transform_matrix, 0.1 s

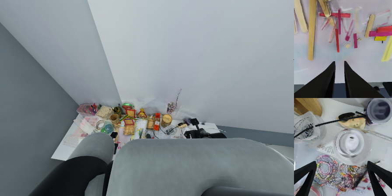R 304 -277 145, 44 8 -89, 17 -98 0, 89. L 213 316 48, 1 -3 -100, -10 -99 2, 15. Base. Camera 65 59 789, 69 0 -72, 0 -100 0
right matrix: 0.880 0.174 0.443 0.304 0.155 -0.985 0.079 -0.277 0.449 -0.001 -0.893 0.145; gripper: 0.089
left matrix: 0.995 -0.102 0.012 0.213 -0.102 -0.994 -0.025 0.316 0.014 0.024 -1.000 0.048; gripper: 0.015
base: 0.000 0.000 0.000

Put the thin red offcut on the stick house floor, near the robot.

right matrix: 0.880 0.174 0.443 0.304 0.155 -0.985 0.078 -0.278 0.450 0.000 -0.893 0.145
left matrix: 0.996 -0.087 -0.009 0.217 -0.088 -0.996 -0.015 0.316 -0.008 0.015 -1.000 0.039
